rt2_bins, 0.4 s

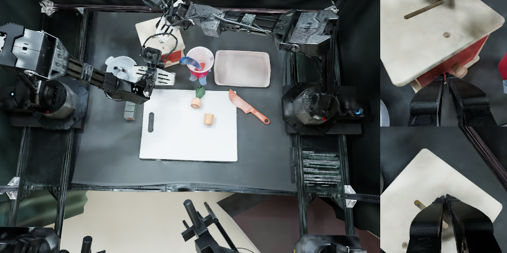R 271 100 124, 34 58 -74, 87 -50 0, 0. L 158 94 64, 81 -18 -55, -21 -98 2, 0. Camera -259 -24 888, 21 0 -98, 2 -100 0

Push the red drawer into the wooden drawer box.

0 128 128 129 128 128 128 255 131 128 128 128 128 127 255
